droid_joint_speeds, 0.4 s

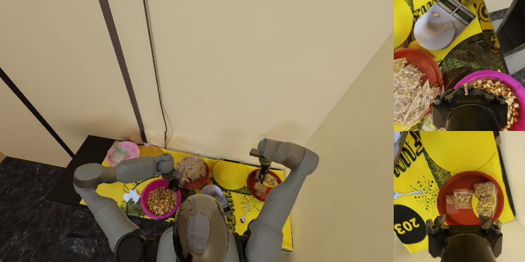R joints 64 66 -152 88 81 -30 -42, 430 -449 150, -14 -20 -97, 82 -57 0, 80. L joints 150 44 -96 -109 -25 29 60, 370 98 123, -10 -19 -98, -89 46 -1, 7. Camera -116 23 1304, 63 -4 -77, -3 -100 2

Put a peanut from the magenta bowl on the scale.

[0.00, 0.00, 0.00, 0.00, 0.00, 0.00, 0.00, 0.21, -0.08, 0.67, 0.11, 0.25, -1.08, 0.48, -0.84, 1.00]
